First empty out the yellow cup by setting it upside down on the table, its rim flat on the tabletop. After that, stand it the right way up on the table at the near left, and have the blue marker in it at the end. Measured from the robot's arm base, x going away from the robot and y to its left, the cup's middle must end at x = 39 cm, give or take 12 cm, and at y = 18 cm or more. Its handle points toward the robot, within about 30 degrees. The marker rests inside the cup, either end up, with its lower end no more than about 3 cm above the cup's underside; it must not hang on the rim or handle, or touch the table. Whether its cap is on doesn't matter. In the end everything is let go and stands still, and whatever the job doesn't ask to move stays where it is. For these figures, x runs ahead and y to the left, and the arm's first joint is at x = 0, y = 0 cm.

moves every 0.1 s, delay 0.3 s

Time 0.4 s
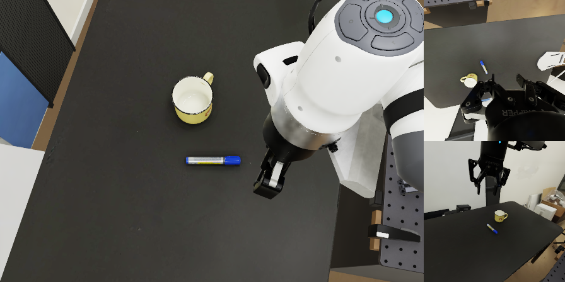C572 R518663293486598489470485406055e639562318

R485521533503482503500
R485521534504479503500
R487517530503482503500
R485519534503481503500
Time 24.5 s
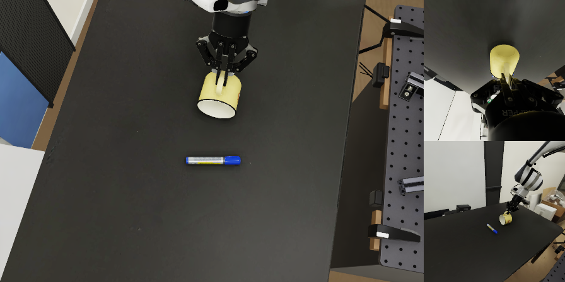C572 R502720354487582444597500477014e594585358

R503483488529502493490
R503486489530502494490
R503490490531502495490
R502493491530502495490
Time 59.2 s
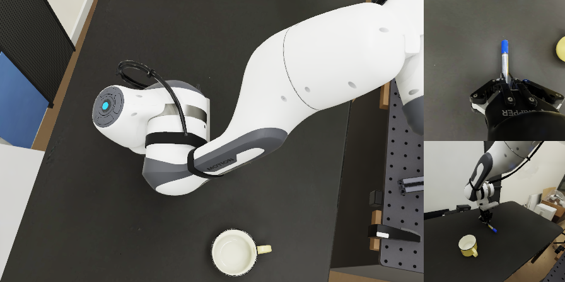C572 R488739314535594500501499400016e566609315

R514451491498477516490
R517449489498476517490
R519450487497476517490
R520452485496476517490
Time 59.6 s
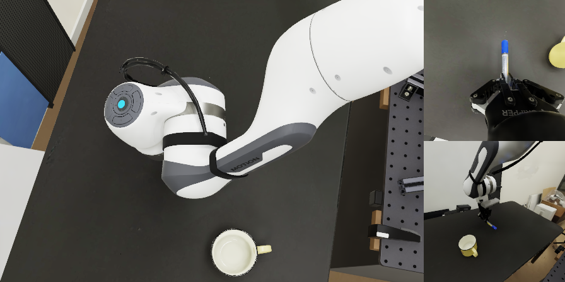C572 R487730312521598502517499401016e573598315

R521455482495476516490
R520458480494476516490
R520461477493476516490
R519463476491476515490
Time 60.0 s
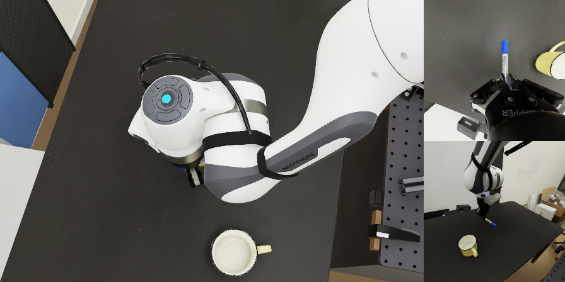C572 R489716304500600499540499409016e586583316

R518467474490476515490
R517469473490477515490
R516472471489477514490
R516474469489477514490
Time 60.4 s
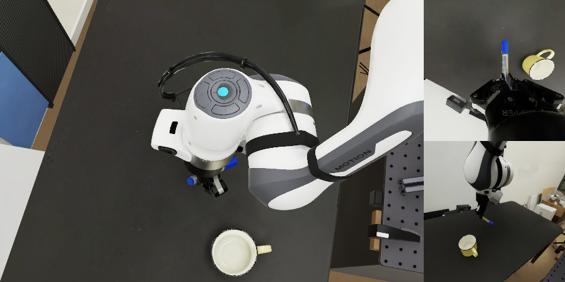C572 R493707294485598487560498420016e596575318

R514477468488477513490
R513479467488477513490
R512481466487477513490
R511483464487477513490
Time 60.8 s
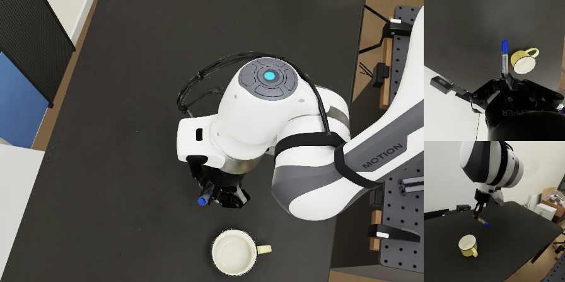C572 R497701284478593472574497432016e601572320

R510485462486477512490
R510486460484476511490
R505487470488482508490
R502488472487483507490
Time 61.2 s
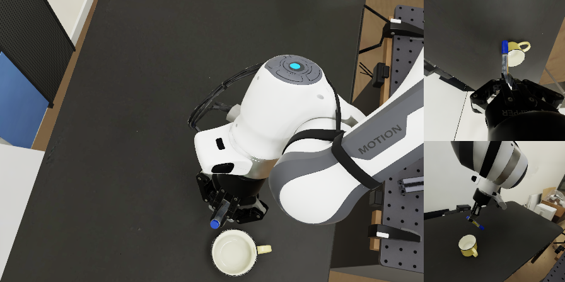C572 R502699273475586455586498449016e604570321

R501489471487484506490
R500489469486484506490
R496490471487486505490
R493490473488488505490
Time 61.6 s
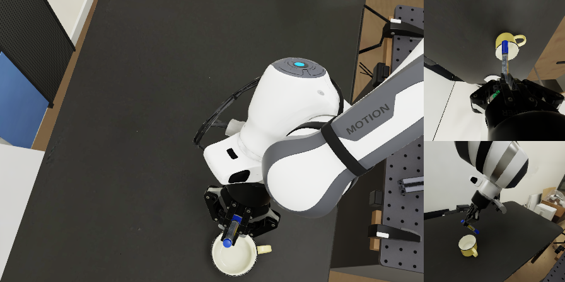C572 R507697266479579443593499463016e604570322

R491490476489490504490
R491490479489491504490
R490490482490493504490
R490490483491493504490
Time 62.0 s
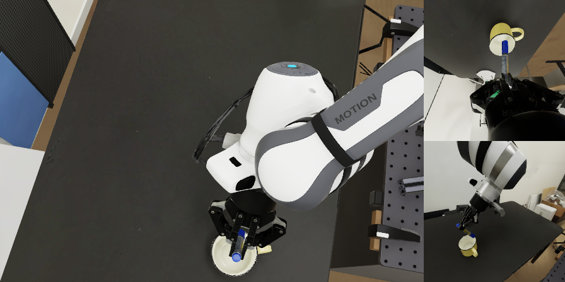C572 R509698259484574434597498474016e602571323

R490490483491493504490
R491489482490493504490
R490489485491494504490
R489489488493496503490
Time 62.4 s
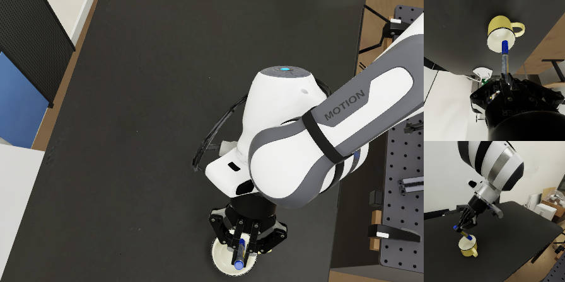C572 R510698256486571431598498479016e600572324

R488489491494497503490
R488489491494497503490
R489489492494497503490
R489489492494497503490
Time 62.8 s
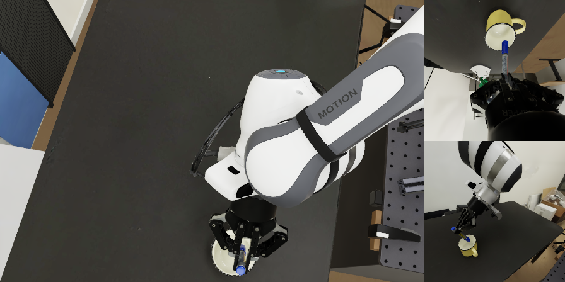C572 R510698255487569429598498481016e599572324

R490491494495498502490
R492495496497499502490
R496498498
hold
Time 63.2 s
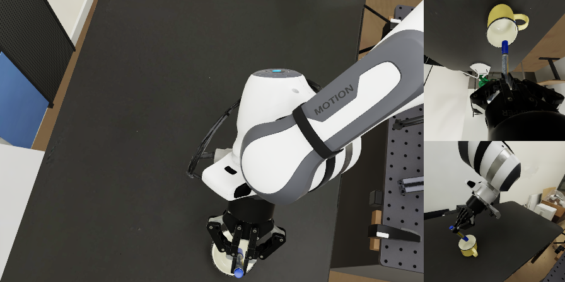C572 R508696254488567426598499483016e599573324

hold
hold
hold
hold
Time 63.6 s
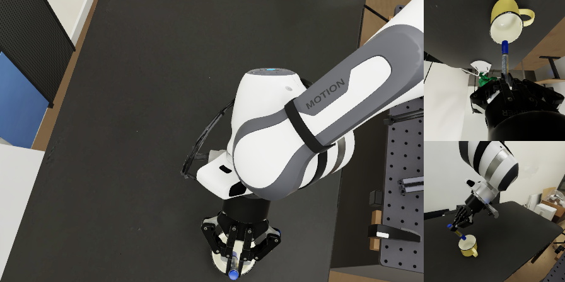C572 R507695253487565425599500483016e597574325

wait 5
R502508501
R503516502
R504530505
R503542508
R500538508
R499538509
R496535508
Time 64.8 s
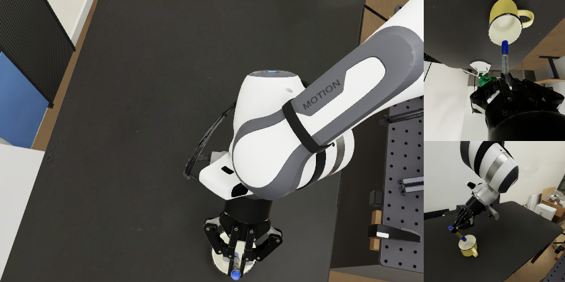C572 R509701253488565425599500484016e595575326

R494531507
R493528506
R492525506
R492523505
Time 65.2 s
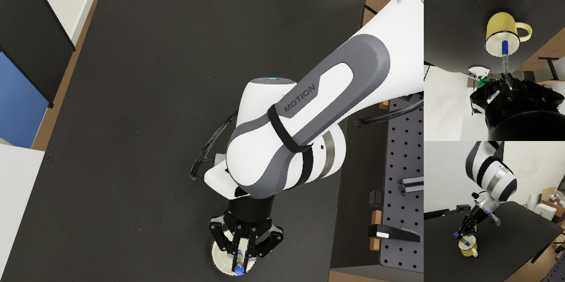C572 R510710255488565425599499484016e590579328

R492520505
R493516504
R493515504
R494515504
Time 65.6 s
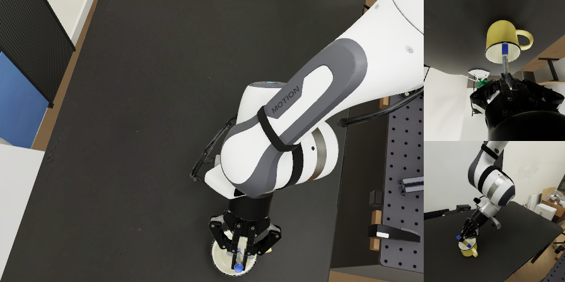C572 R510714256488565425599499484016e587582329

R494517505
R494517505
R494514504
R494511504
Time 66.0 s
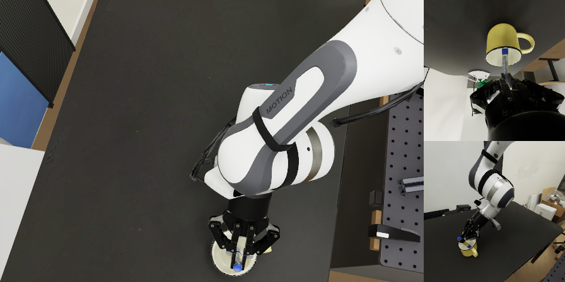C572 R510716256488565425599499484016e585583330

R494509503
R494508503
R494508504
R496507503
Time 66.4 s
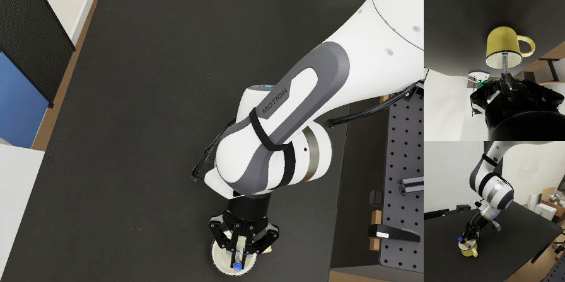C572 R510718257488564424599499484016e584584330

R497506501
R499503500
hold
hold
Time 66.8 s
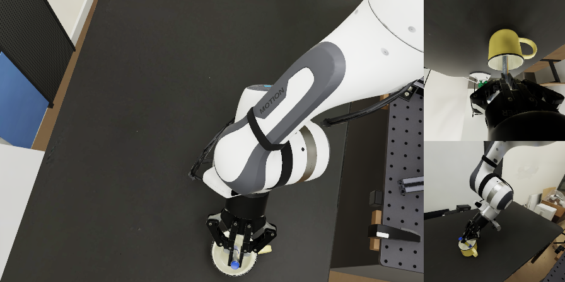C572 R509720258487565425599500483016e583585331

hold
hold
hold
R501499501500500499540
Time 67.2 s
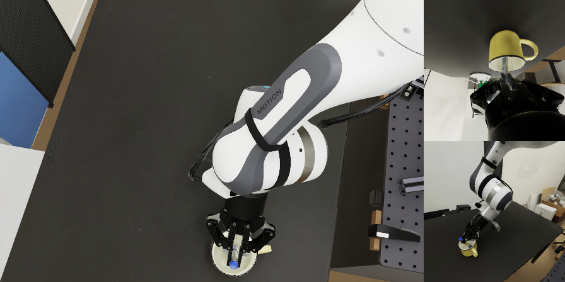C572 R508720257487565425599500483016e582586331

R500499501500500499540
R500498501500500500540
R501498500500500499540
R503491506500499499540
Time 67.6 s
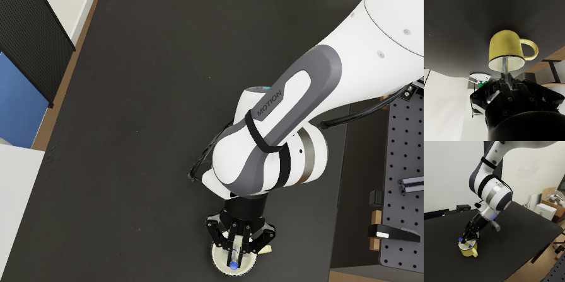C572 R508720257487565425599500483026e582586330

R504484513500499499540
R505467520500499499533
R509452525500499499524
R513437525500499499514
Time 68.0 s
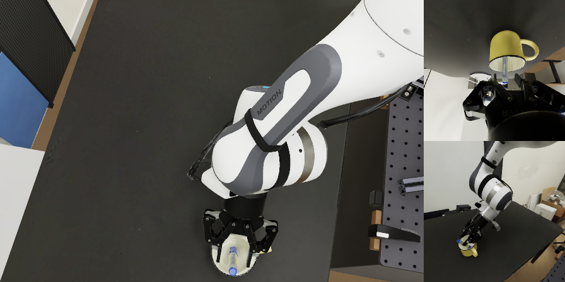C572 R507719259486566426598501483069e584584330

R516428524
R519446518
R520468513501499497500
R520488508501499496500
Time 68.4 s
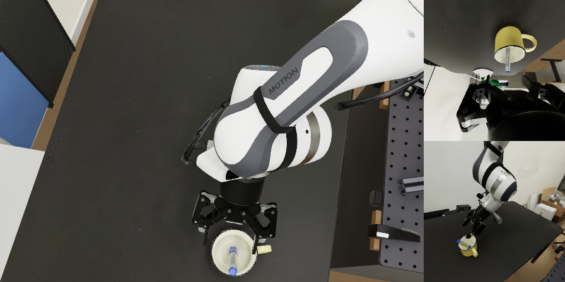C572 R505705264485564425598502482088e591578329

R518500506500498496500
R514503505500498496500
R511503505500498497500
R507501505
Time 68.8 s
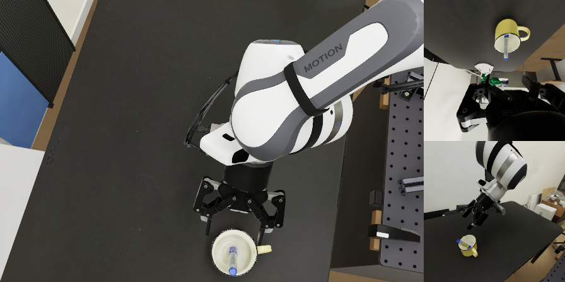C572 R508696265485565426598502482088e600572327

R504499503
R502498501
R501497499
R501497498
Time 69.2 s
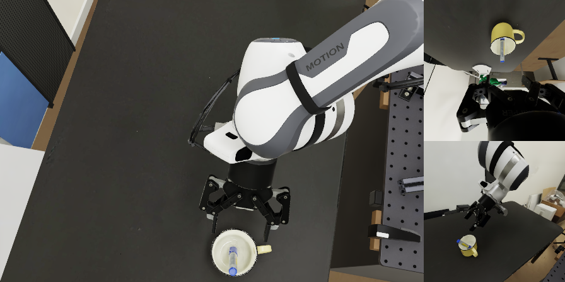C572 R510697267488565425599500483088e601572328

R501498498
hold
hold
hold
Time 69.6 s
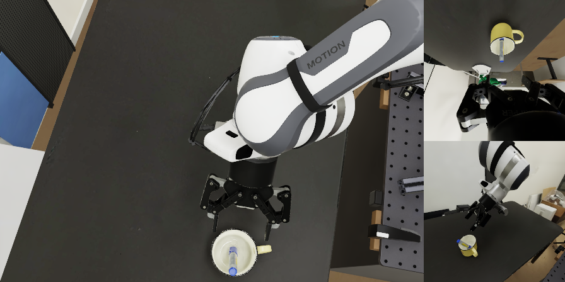C572 R510696267488565425599500484088e601572328

hold
hold
hold
hold
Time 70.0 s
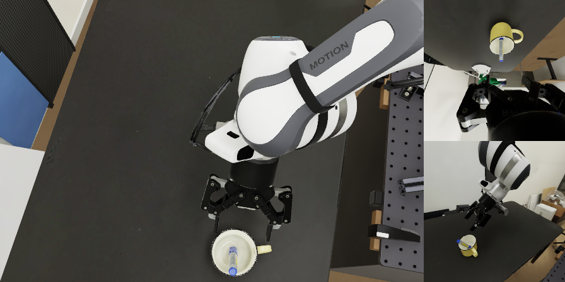C572 R510696267488566425599500484088e601571328

hold
hold
hold
hold
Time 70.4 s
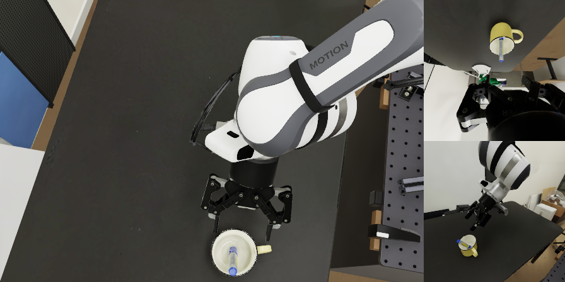C572 R510696267488566425599500484088e601571328

hold
hold
hold
hold
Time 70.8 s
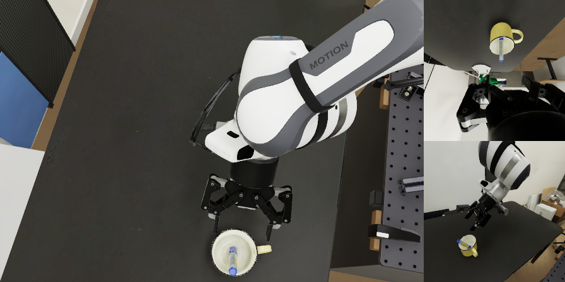C572 R510696267488566425599500484088e601571328

hold
hold
hold
hold
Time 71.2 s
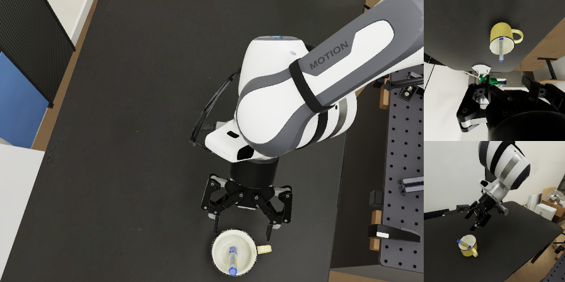C572 R510696267488566425599500484088e601571328

done
